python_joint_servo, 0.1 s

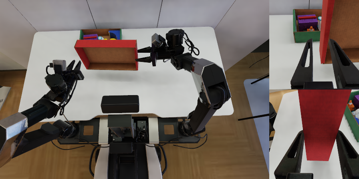R joints 19 108 -62 -17 68 -16, 325 -59 200, 3 98 -21, 98 -7 -20, 49. L joints -29 71 -21 -34 20 -11, 293 235 193, 96 -14 -26, -12 -99 9, 27. Camera -48 -36 820, 31 0 -95, -1 -100 0
right.servo_j([0.324, 1.891, -1.076, -0.299, 1.182, -0.278])
right.gripper.move(0.049)
left.servo_j([-0.506, 1.236, -0.372, -0.602, 0.343, -0.193])
left.gripper.move(0.027)

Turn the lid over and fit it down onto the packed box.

right.servo_j([0.331, 1.943, -1.108, -0.344, 1.173, -0.366])
right.gripper.move(0.004)
left.servo_j([-0.211, 1.237, -0.317, -0.679, 0.019, -0.098])
left.gripper.move(0.028)
